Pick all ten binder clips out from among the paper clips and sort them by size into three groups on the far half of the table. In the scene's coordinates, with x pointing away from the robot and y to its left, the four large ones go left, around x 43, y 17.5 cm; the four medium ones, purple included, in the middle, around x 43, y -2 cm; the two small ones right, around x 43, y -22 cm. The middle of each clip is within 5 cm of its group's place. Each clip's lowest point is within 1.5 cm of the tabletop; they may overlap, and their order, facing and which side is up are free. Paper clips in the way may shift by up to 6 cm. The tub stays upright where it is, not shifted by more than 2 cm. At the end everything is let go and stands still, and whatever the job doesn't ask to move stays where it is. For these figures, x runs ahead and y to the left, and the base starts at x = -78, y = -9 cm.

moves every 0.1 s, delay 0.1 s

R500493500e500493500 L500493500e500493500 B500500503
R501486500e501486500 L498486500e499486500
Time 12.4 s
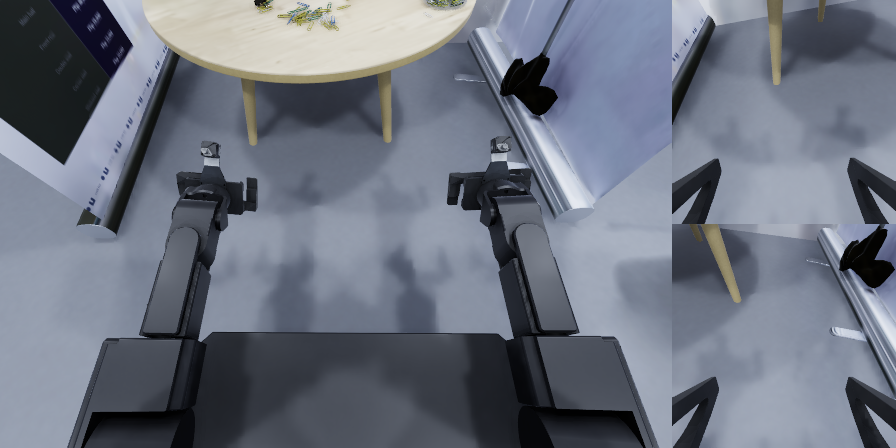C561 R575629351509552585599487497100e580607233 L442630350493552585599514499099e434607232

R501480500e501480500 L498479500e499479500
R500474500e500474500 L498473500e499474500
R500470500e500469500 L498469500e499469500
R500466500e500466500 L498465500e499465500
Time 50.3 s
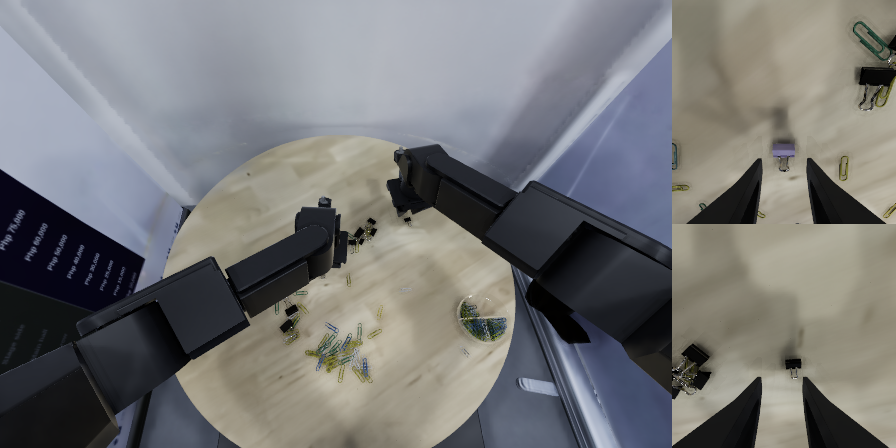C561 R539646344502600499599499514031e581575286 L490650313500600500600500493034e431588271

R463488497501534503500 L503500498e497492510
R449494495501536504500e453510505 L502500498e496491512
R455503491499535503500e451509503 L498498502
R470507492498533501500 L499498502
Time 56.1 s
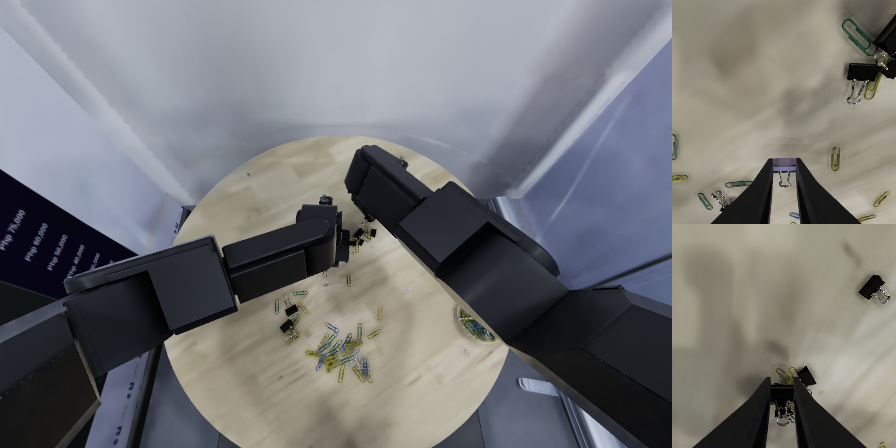C561 R518648342499600498576500435017e554581286 L491648312501600498600499494017e429581281

R503497504501500500504 L497495503
R503498502 L498497501
hold
R501500500500500500490
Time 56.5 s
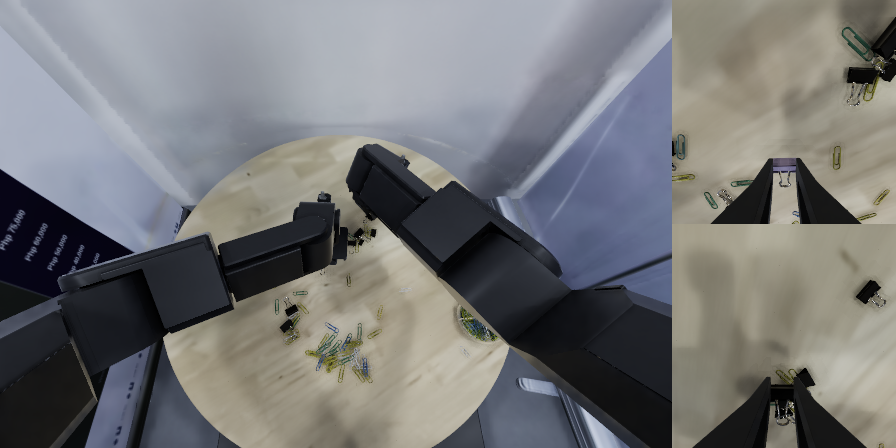C561 R519647342499600499576500435017e554581286 L490647313501600499600499493017e428580281

hold
R499499500500500500504
hold
R501491499500498500500 L500497508
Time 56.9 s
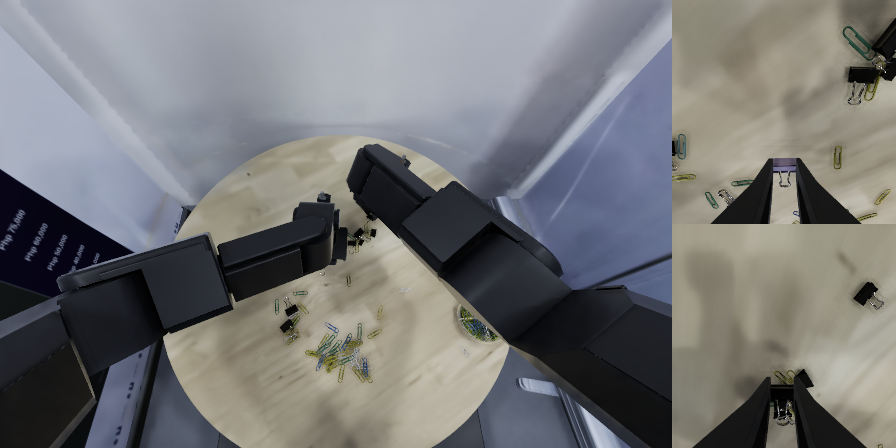C561 R519647342500600499576500435017e555581286 L490647313501600499600499493017e428580281

R504483499500497500490 L501494515
R512486501502495500490 L502495532
R517492501503493500504 L504499543
R519497498502492499500 L505501554
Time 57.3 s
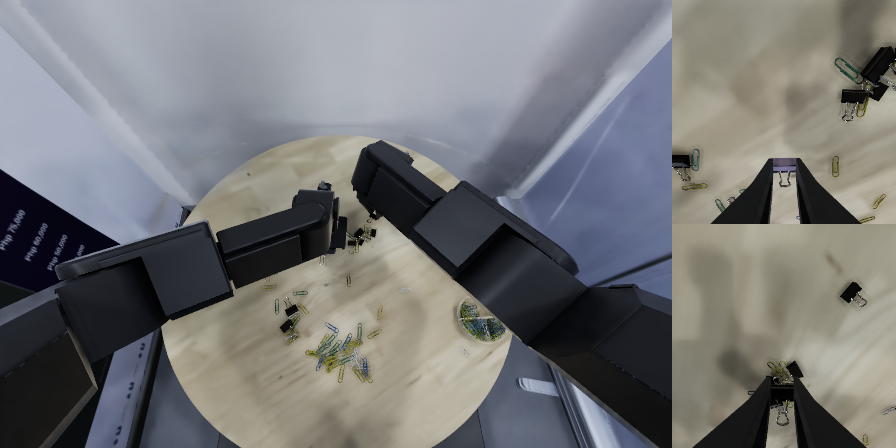C561 R521643341499600499579500438017e560580286 L490645321501600501600500491017e429577285

R520498496501491499500 L509501559
R518500493500491500490 L506507556499497501490
R518501493500492499490 L503514550498497501490
R512502494500495499504 L501520534498496501490
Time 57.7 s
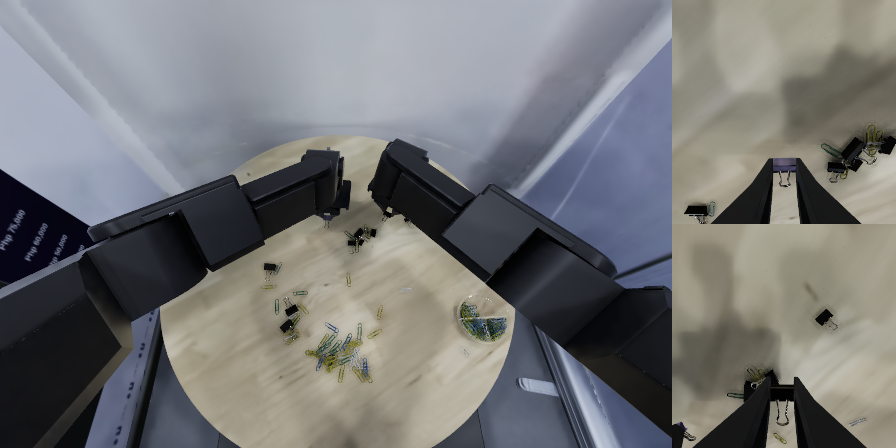C561 R529642341499600501586501448017e569580285 L493645343501600502599499489017e439571294

R506501495500497500500 L499523522498496502490
R501501496 L500521506497497501490
R501501497500499500490 L501517499497497501490
R501502497 L504512497
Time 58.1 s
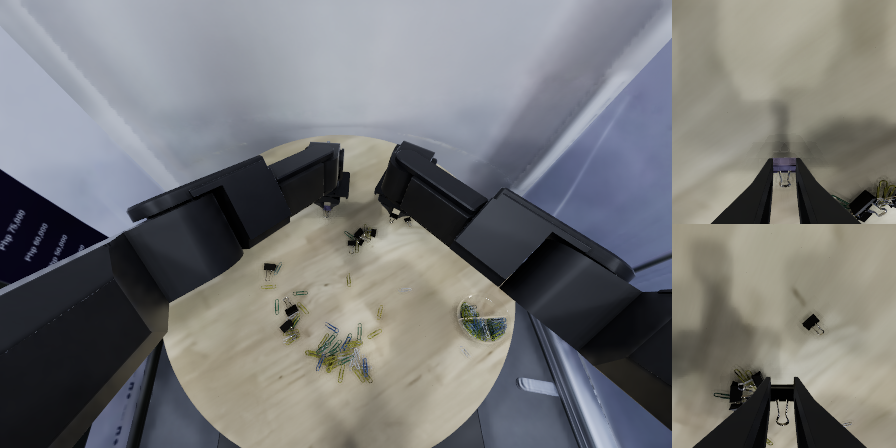C561 R531642340499600501587501451017e573580284 L492652352499600501600501492017e449568298

R501502497499499500504 L506509496
R501502497e503497502 L508505496499499499514
R502502498e503497502 L508503496499499499513
R502500501500500499490 L509503496498500499510
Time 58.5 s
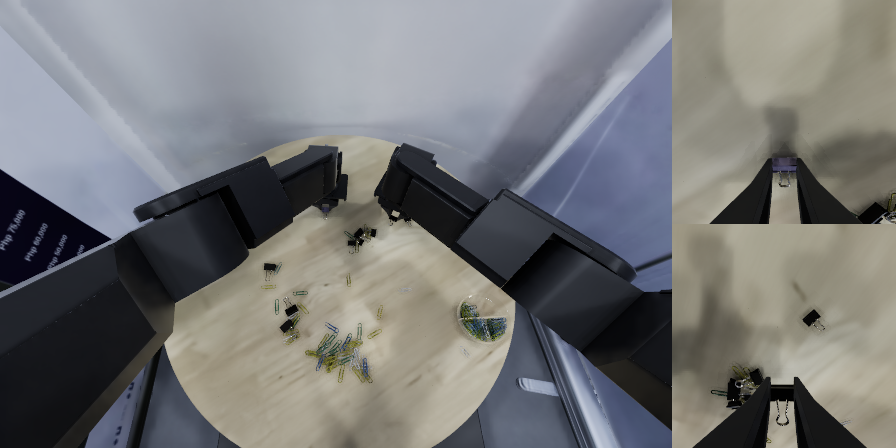C561 R531643339499600499588501452017e573579284 L491654352499600501600502493023e451568298

L509503495
R499499500500500500504 L509502496
L507500498
L503501498
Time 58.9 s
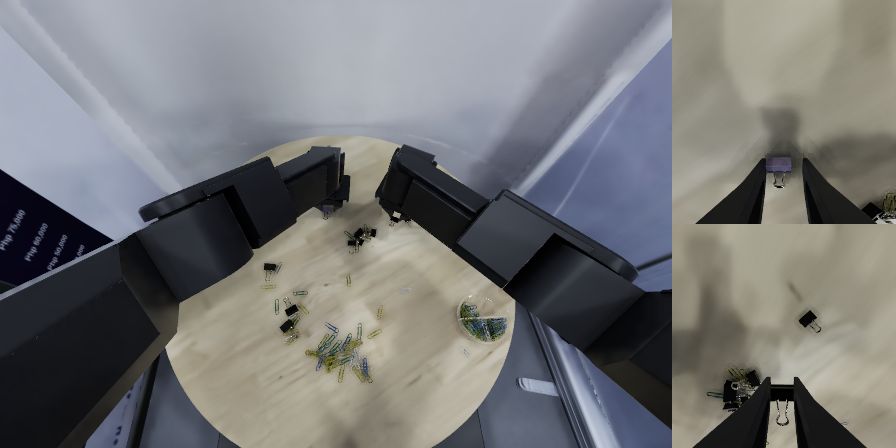C561 R532643339500600499588500452017e574579284 L492654352499600500600501492028e452568298

R499500500500500500490 L501498499
L500495499
R499500500500500500504 L501488500
L501482501
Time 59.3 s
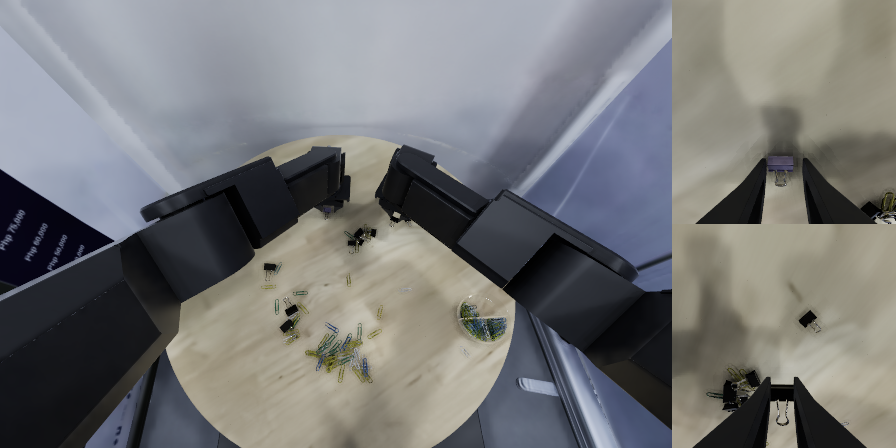C561 R532643338500600500588500452017e574579284 L493654351499600499600501494028e452568298

L498478503
L494475504
R499499500500500500490 L494478506
L497484505503502500500
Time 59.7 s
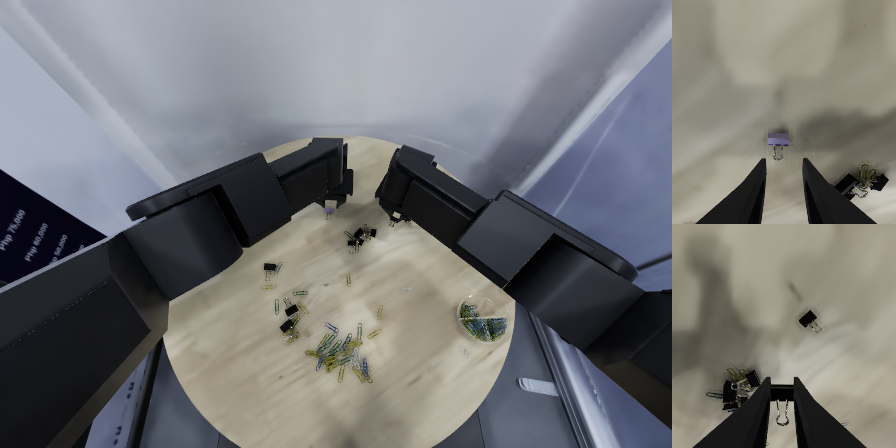C561 R532643338500600500588500452017e574579284 L494647350501600498600499495028e449568298

R499499500500500501504 L496491503
Re503496503 L493496502
Re502496503 L491498502
R504497503 L492499502
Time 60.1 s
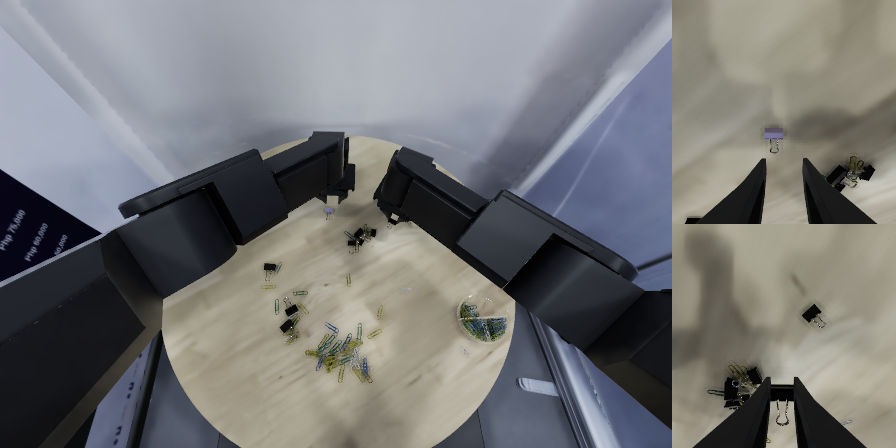C561 R530644337499600498588501452017e574579284 L495644351502600499600498494028e447567299

R504496504501500500490 L492499502
R503498502 L493499502
R501499501500500500504 L494499502
L498498501
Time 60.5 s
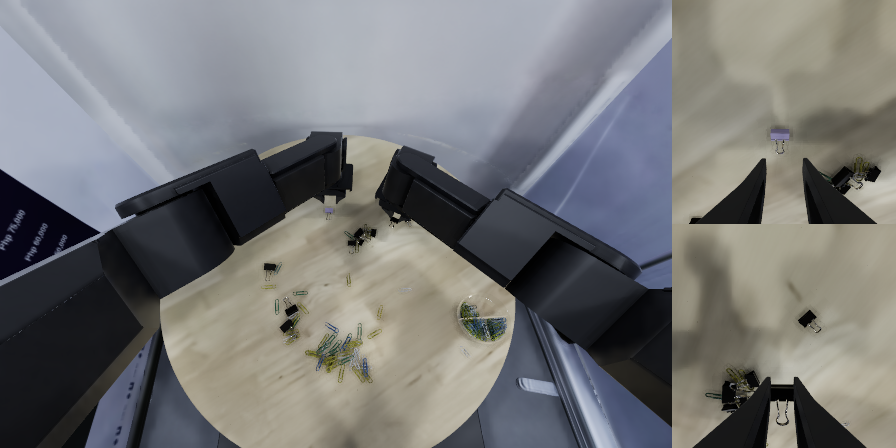C561 R532643338500600500588500452017e574579285 L494644351501600500600499494028e446567299

L499498501
hold
hold
R500500499500500500490
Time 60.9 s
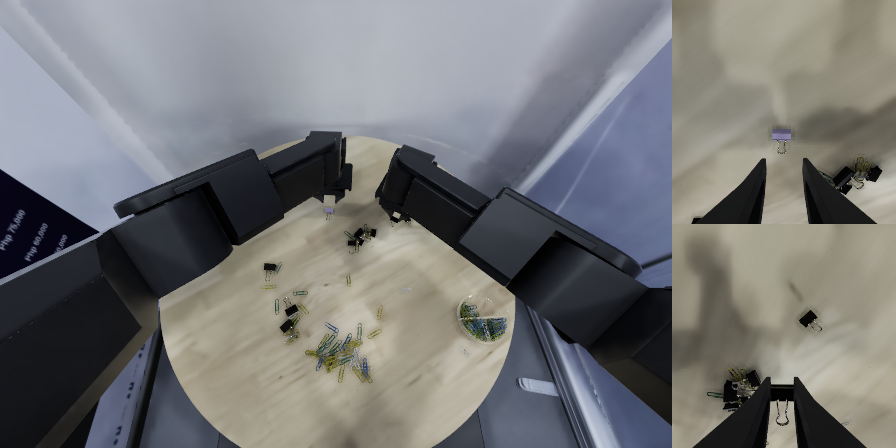C561 R532643338499600499588500452017e574578285 L493644351500600500600500493028e446567299

hold
R500500500500500500504
L498496494500498500509
L496492488500496500509
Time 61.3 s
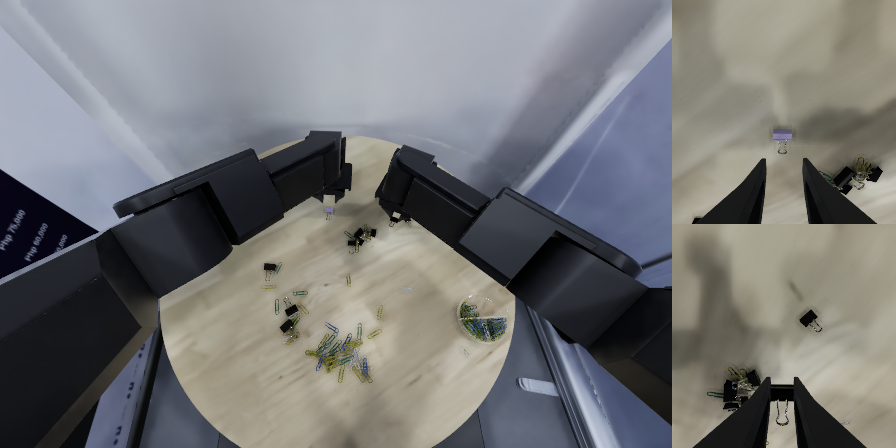C561 R532643338499600499588500452017e574578285 L493643351500600500600500494030e445567299

R491497500500497500500 L494492471500494499506
R481494501500493500500 L493495457499491499500
R460501504501485500490 L493501437498489497500
R442510506501480500504 L492502430499487497500
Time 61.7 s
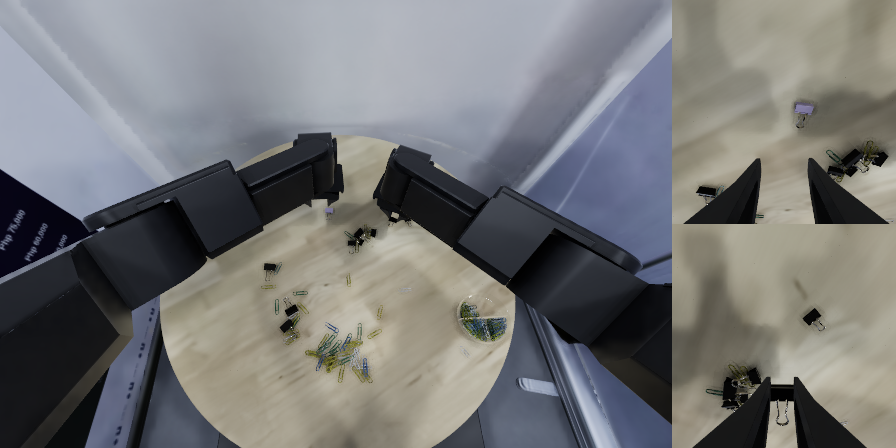C561 R529643339500600500591500458017e572578286 L487639342498600501600502509036e436570294

R430516501499478500500 L492501424499486496500
R433517500498479500500 L491501423499485496500
R457518502499486499490 L490503424498486496500e476523457
R474520502499491498490 L490504428498486497500
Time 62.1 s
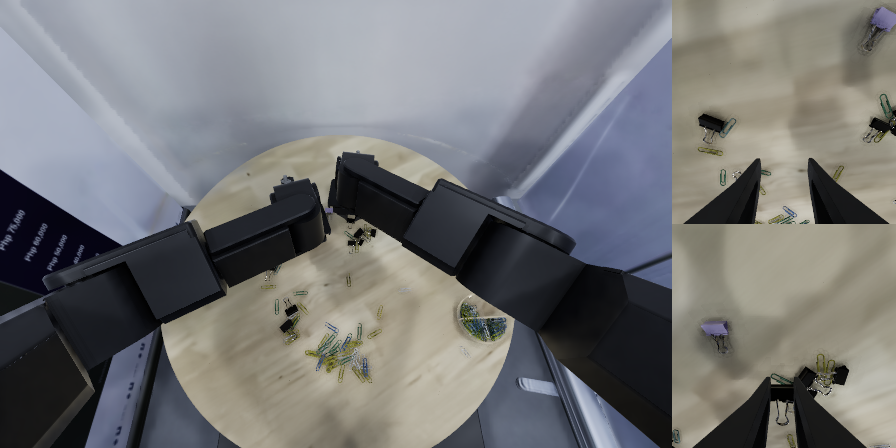C561 R504648341498600501599502488017e555576291 L479639316498600501594502533036e424580279

R490519499498496498504 L490505438498487497500
R499516498498501497500 L495510442497489496500
R498510499 L497515454496491497500
R496506498499500500490 L501514468496494497500
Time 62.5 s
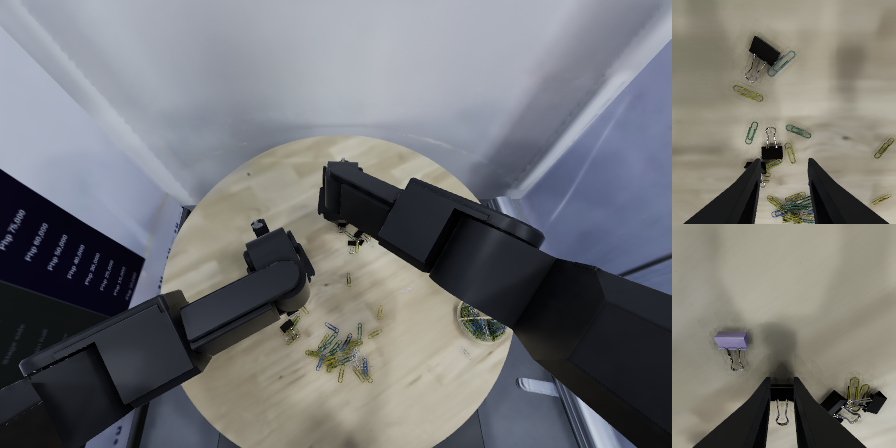C561 R501654341500600500600500494018e547574292 L472641295498600502587501549036e420590259

R494503497499500501514 L506512487498497497500
R496503496499501500513 L508513494499498497500
R497500496499501500510 L510517490497498497500
R495496496 L507519489496498498500
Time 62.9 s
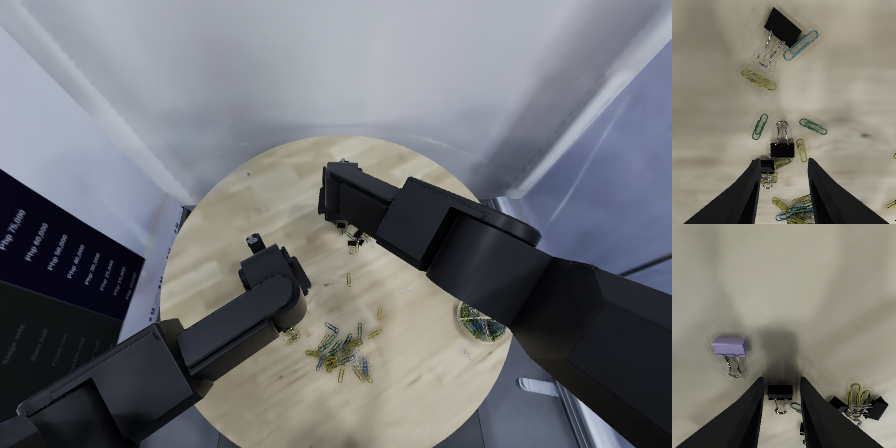C561 R501655342501600501600499494028e546574292 L472645292500600503586499551036e420594250

R494489498e503496504 L505516491497498499500
R493483499e506495505 L506513490497499499500
R500477501501492500500 L507509490497499499500e506503495
R507473504502488500500 L506507490497499499500
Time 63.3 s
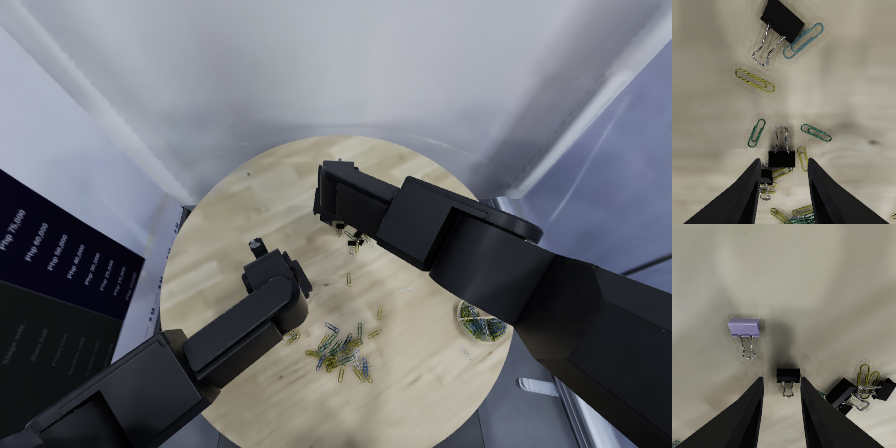C561 R499651339499600498600500494029e548573293 L472648292500600503586499552036e422596246

R516475501502478500500 L505505492
R519478498502468501500 L505505493
R526486496503460500500 L505505493
R530492495502456499500 L505505493
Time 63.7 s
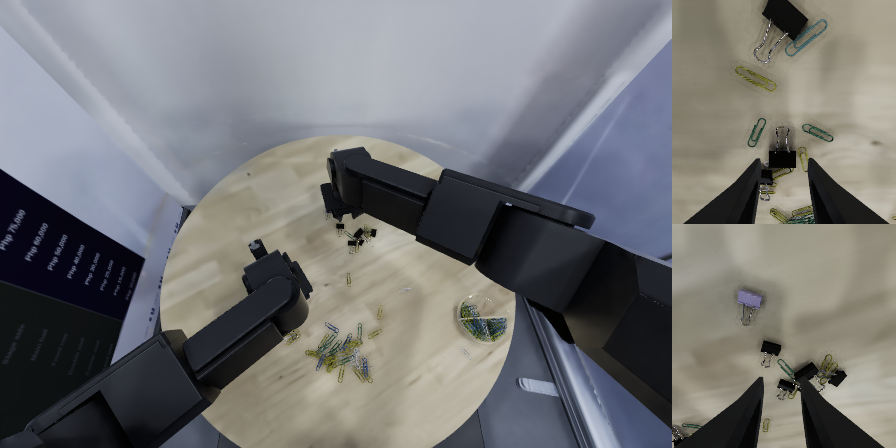C561 R504643339499600498595502531029e562570296 L472649292500600502585499552036e423596246

R532497493501454499500 L505504493
R531498493501454499500 L503503495
R530500495502461499500 L501501497
R527502497502466499500
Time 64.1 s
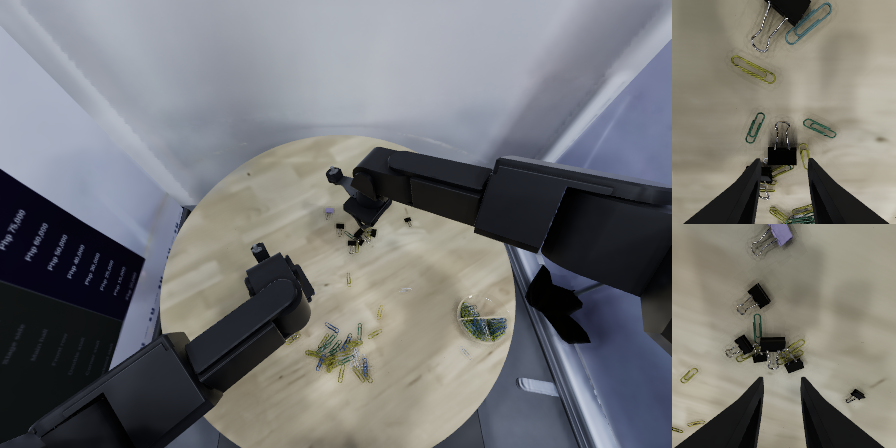C561 R516643335499600498556502583029e577562298 L473650290501600501585499552036e423596245

R518504498501476499500
R513505500501485498500
R507509501501493499500
R507514503
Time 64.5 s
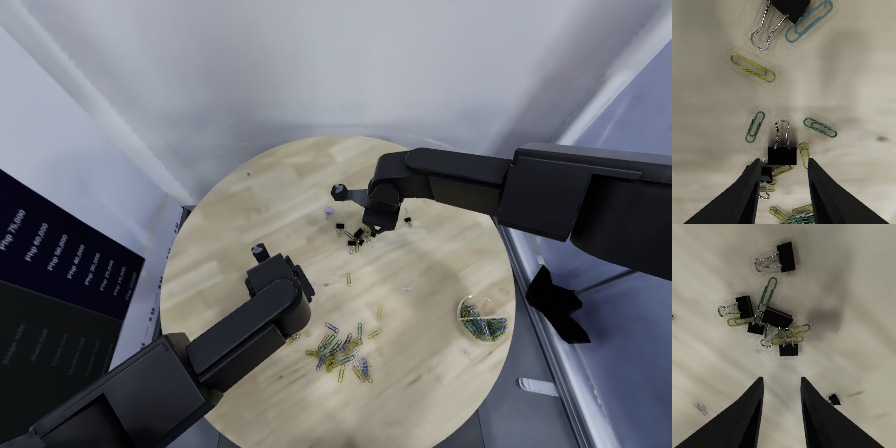C561 R521644333498600499526501597029e581557300 L473650290501600501585499552036e423596245

R506515503
R503516501
R499512500
R495511497
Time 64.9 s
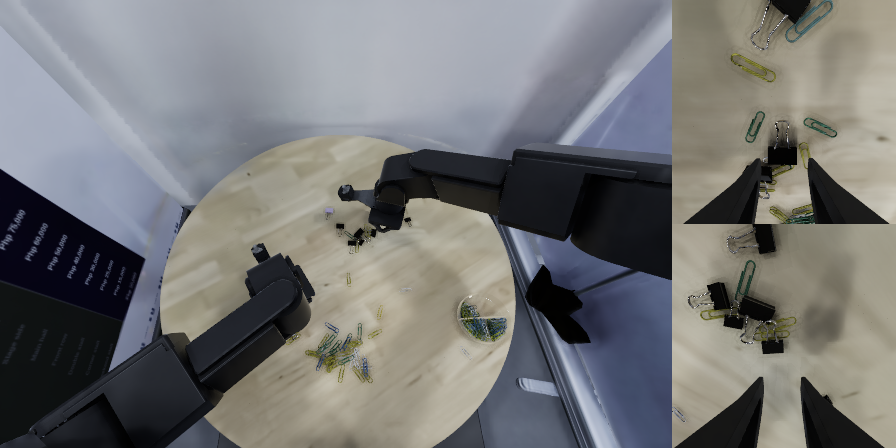C561 R525648336500600501527499596029e581557300 L473650290501600500585499552036e423596245

R493508495
R495506495
R496505496
R496504497
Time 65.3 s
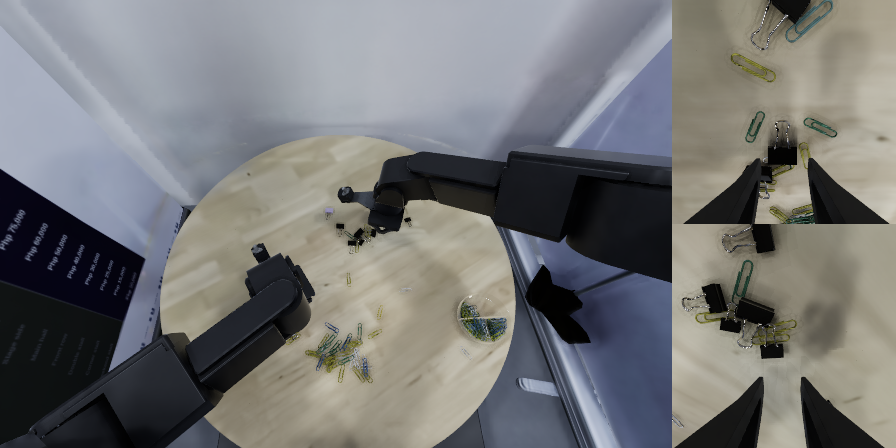C561 R524649335500600501527499596029e580558300 L473650290501600500585499552036e423596245

R496504496
R496504497
R495503497
R496501498
hold
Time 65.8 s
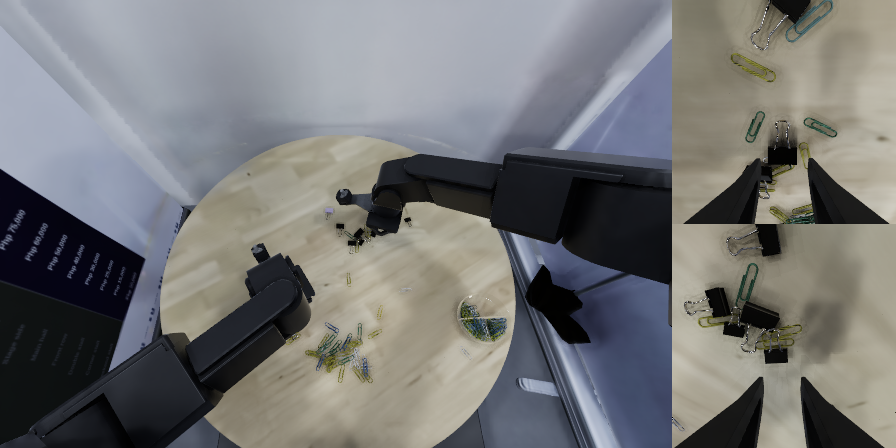C561 R523650335500600500527500596029e579559300 L473650290501600500585499552036e423596245

hold
hold
R496499502 L500502499
R492498504 L500504498
R490501503 L500507497
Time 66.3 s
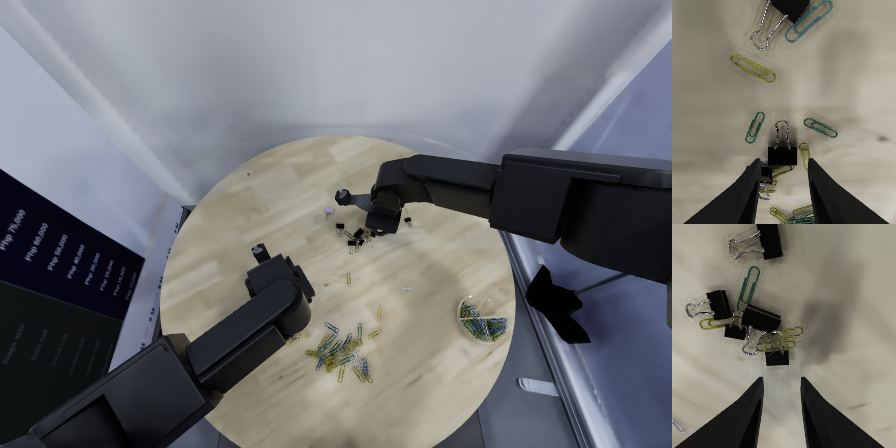C561 R523650335500600500527500596029e578559300 L473650290501600501586499552036e424597244

R490503502 L499508499
R496505501 L499508500
R500507500 L499508500
R501508499 L499506500
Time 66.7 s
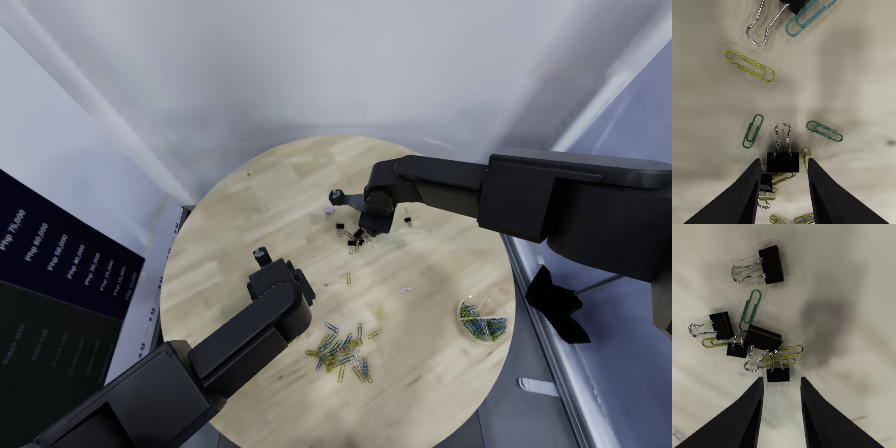C561 R520651335500600501526500596029e575560301 L474653289501600501586499551036e425597242

R501508500 L499505499
R499506500 L499503500
R499505500
R499502500
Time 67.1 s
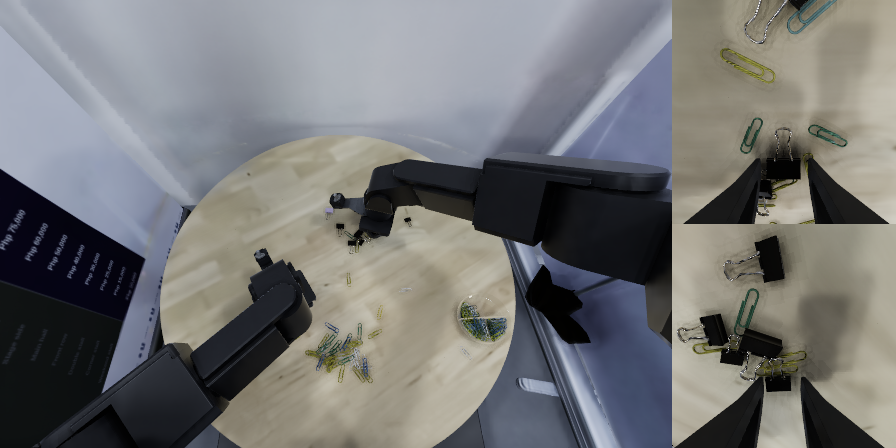C561 R520654335500600500527500596029e573561300 L474654289501600501586499552036e426598241

Le504501497
R500500500500500500482 L499500501499500500479e504501497
R500500500500500499482 L500500500499499500479
R500500500500500499490 L499500501500500501488
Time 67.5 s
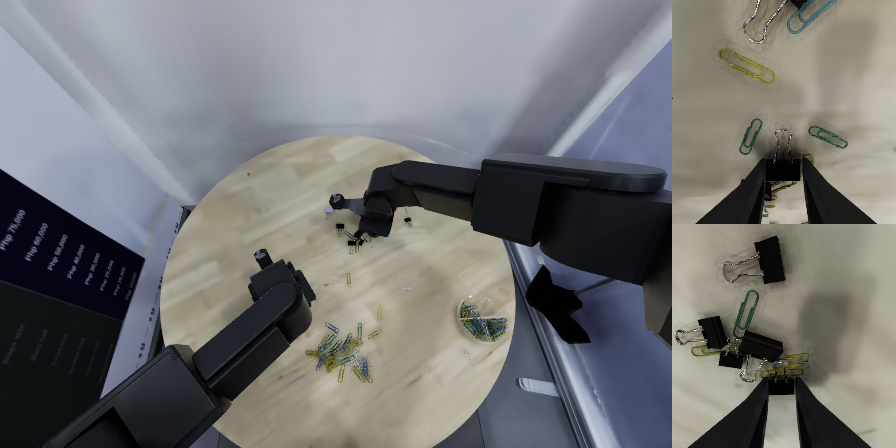C561 R520655335500600500527500596019e573561300 L474654289501600500585499552026e426598240

R499500500500500500493 L499499501500500501493
R500500500499500500494 L499499500500500500493
R500500500499500500494 L500499501500500500493
hold
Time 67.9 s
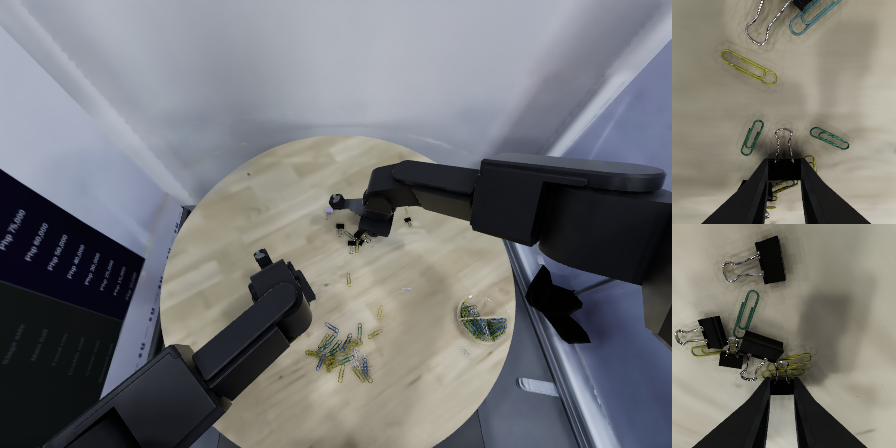C561 R520655335500600500526500597018e572561300 L473655289501600500585500552024e426598240

hold
R501498501 L500497500
R501496501 L500495500
R500489501 L500489502
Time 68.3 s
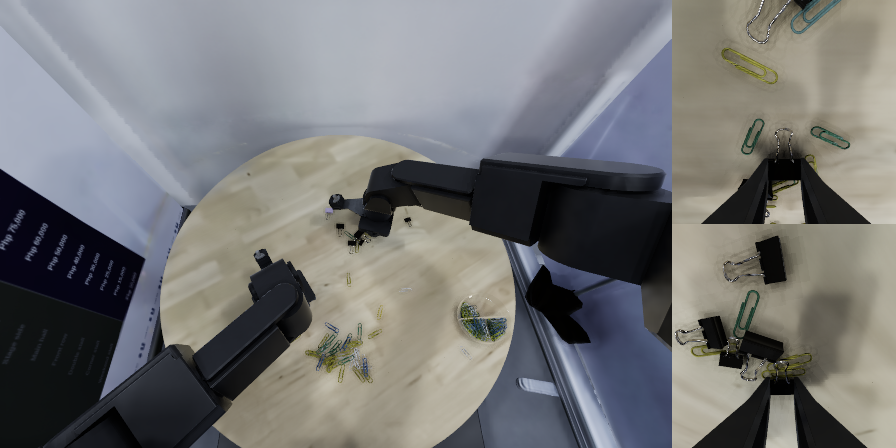C561 R520655335501600500526500597018e572561300 L473654289501600499585500553024e426598240

R500483501 L500483503
R498477502 L499477506503502500490
R502475503 L494473512504502501490
R505479507 L493481511504501501490
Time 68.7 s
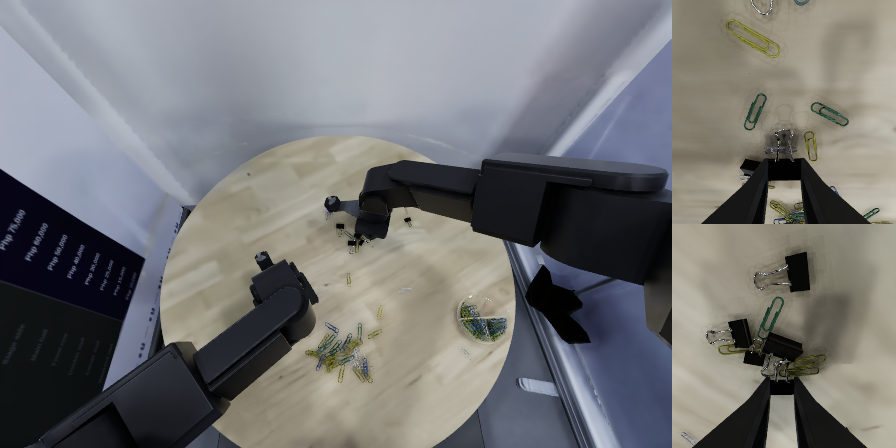C561 R518652332501600498525502597018e573561300 L475650286501600496585501553024e426598243

R504486508 L496489510504502500490
R503492506 L497494505
R504493505 L496495504
R504493505 L496495504
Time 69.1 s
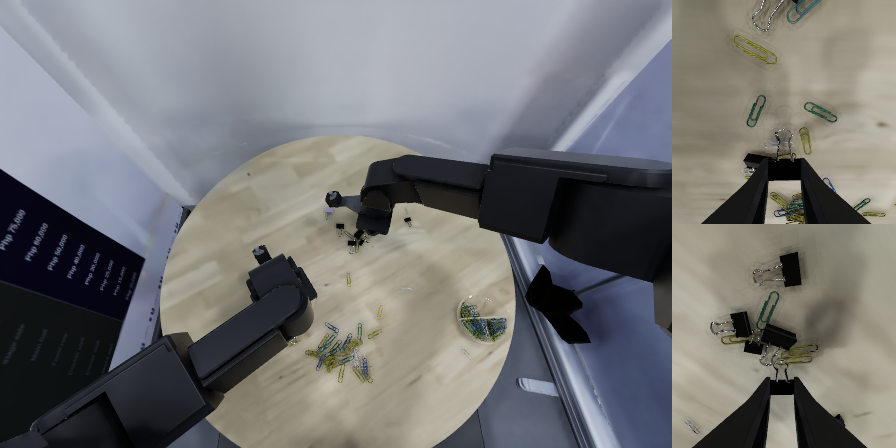C561 R518649333501600499525501597018e575559301 L475648288501600498585500552024e424596246

R504493505 L496495504
R504494505 L495497503
R503496504 L496498503
R501498501 L498498502
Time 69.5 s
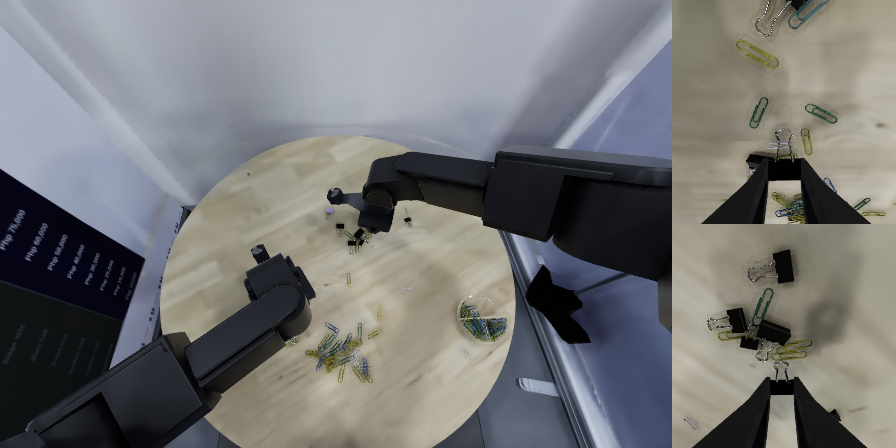C561 R519648334500600499526501597018e576559301 L474647288501600499585500552024e423596246

L499498502
L500498502
L500499502
hold
